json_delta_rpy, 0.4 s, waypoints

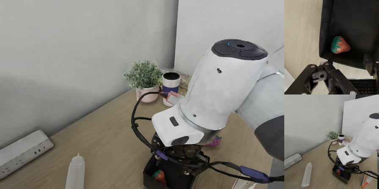R 600 275 105, 24 5 -97, -94 -25 -25, 60. Camera 481 516 507, 55 -64 -53, -77 -63 -3

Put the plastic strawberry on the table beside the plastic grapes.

{"arm": {"position": {"x": 5.3, "y": 4.7, "z": -6.0}, "rotation": {"roll": 0.9, "pitch": -0.3, "yaw": 0.2}}}
